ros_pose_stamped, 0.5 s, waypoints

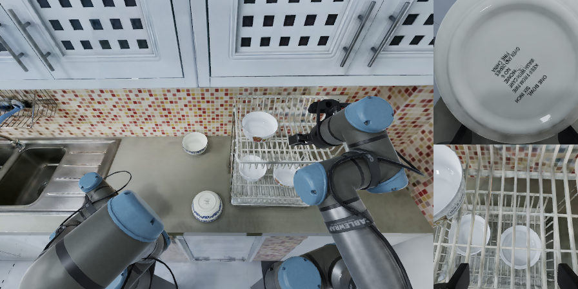R 374 -355 427, 49 2 -87, 3 -100 -1, 88. L 280 413 29, 1 0 -100, 82 57 1, 88. Camera -80 -60 983, 63 2 -78, 1 -100 -2
right_pose: {position: {x: 0.3744, y: -0.3549, z: 0.4267}, orientation: {x: -0.967, y: -0.016, z: -0.253, w: 0.007}}
right_gripper: {position: 0.0876}
left_pose: {position: {x: 0.2800, y: 0.4126, z: 0.0286}, orientation: {x: 0.463, y: 0.887, z: 0.001, w: 0.003}}
left_gripper: {position: 0.0875}

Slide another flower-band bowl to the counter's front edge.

left_pose: {position: {x: 0.2622, y: 0.4374, z: 0.0286}, orientation: {x: 0.462, y: 0.887, z: 0.001, w: 0.002}}
left_gripper: {position: 0.0873}
